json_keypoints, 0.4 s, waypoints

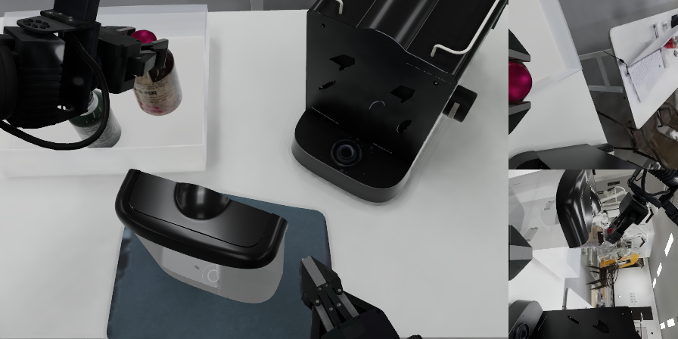R 313 -45 173, 88 46 -9, 45 -89 -10, 0. L 585 155 247, 67 -30 -68, -41 -91 0, 41. Camera 130 -9 843, 42 4 -90, 0 -100 -4
{"right": {"points": [207.2, -100.7, 183.5, 308.5, -36.4, 173.8, 317.6, -54.1, 171.9]}, "left": {"points": [504.8, 191.3, 328.0, 572.6, 127.1, 246.7, 597.7, 182.6, 246.7]}}

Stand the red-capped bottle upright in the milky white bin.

{"right": {"points": [207.2, -100.6, 183.7, 308.6, -36.3, 174.0, 317.7, -54.0, 172.0]}, "left": {"points": [509.4, 209.7, 254.1, 586.8, 165.8, 173.0, 594.8, 184.4, 173.1]}}
